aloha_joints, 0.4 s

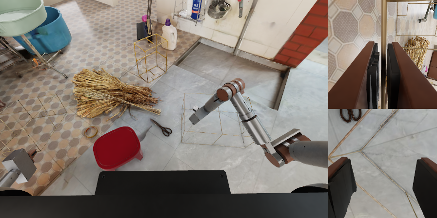R joints -70 79 73 -102 20 102 -3, 554 -191 270, 19 15 -97, 61 -79 0, 44. L joints -76 -102 21 -95 -65 46 -16, 407 729 157, 82 23 -53, 52 9 85, 6. Torso joints 14. Base. Camera 155 -2 955, 56 -1 -83, -1 -100 0
[-1.326, -1.782, 0.369, -1.655, -1.128, 0.797, -0.282, 0.08, -1.227, 1.378, 1.267, -1.786, 0.351, 1.785, -0.055, 0.61, 0.014, 0.000, 0.000, 0.000]

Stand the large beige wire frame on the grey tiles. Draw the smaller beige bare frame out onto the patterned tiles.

[-1.360, -1.741, 0.440, -1.517, -0.790, 0.787, -0.484, 0.00, -1.227, 1.378, 1.267, -1.786, 0.351, 1.784, -0.055, 0.61, 0.014, 0.000, 0.000, 0.000]
